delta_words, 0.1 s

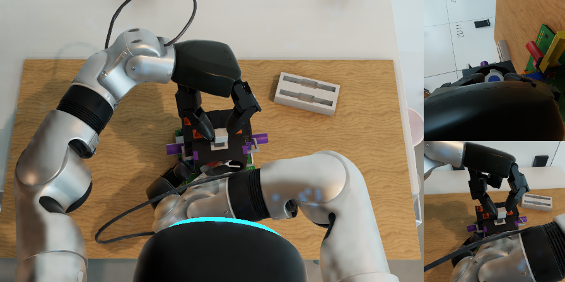R 9 751 259, 75 25 62, -28 96 -5, 22, tips -30 70 134, -29 99 126, -56 40 57. L 7 667 293, 12 85 -52, 99 -6 13, 16, tips 0 71 130, 4 94 132, 43 42 57. Camera 859, -1 92 38, 100 1 0

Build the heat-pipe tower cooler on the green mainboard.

R right 0 close 22i500500500m500500500 L left 2 down 14 near 1 tipnear 1 tipleft 1 close 8t500500500i500500500
